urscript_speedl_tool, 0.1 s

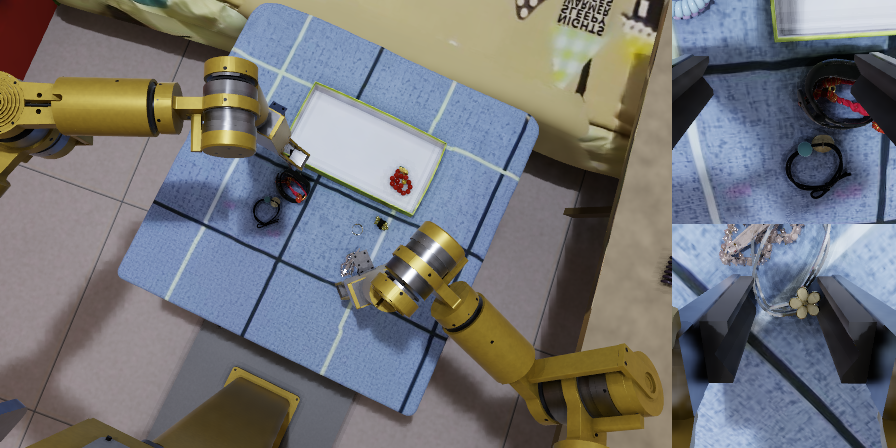R 53 1041 50, -5 99 10, 93 1 37, 33. L -109 993 277, 3 100 2, 87 -2 -49, 72. Camera 1057, 0 99 15, 100 0 0

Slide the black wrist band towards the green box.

speedl(in_tool([0.000, 0.000, 0.000, 0.00, 0.00, 0.00]), a=5) # right
rq_move(206) # right
speedl(in_tool([-0.092, 0.098, 0.083, 0.04, -0.05, -0.88]), a=5) # left
rq_move(33) # left
